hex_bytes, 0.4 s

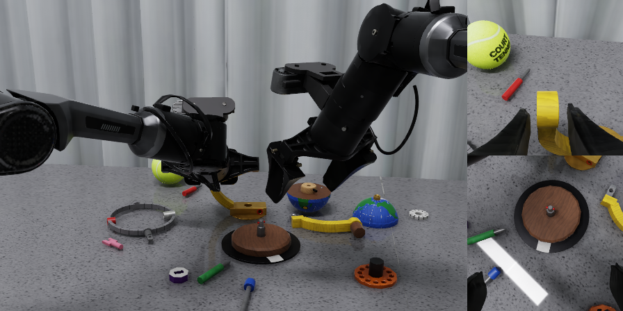R 91 265 672, -33 87 36, 80 6 60, 96. L -35 317 857, -1 49 87, 100 -1 1, 28. Camera 391, 0 32 95, 100 0 0

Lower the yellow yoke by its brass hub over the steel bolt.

8008008008008008000897FE8058068017F4814C8F
